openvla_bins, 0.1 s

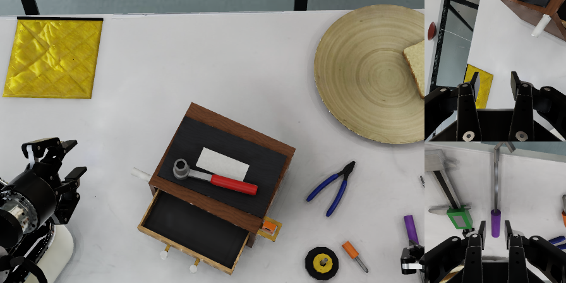R 372 184 1136, -7 -13 99, -99 14 -5, 29. L -220 26 1022, 32 -44 84, 22 89 39, 45. Camera 1175, 0 -33 -94

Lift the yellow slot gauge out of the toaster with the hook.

129 128 131 127 129 129 88 128 128 128 128 128 128 133
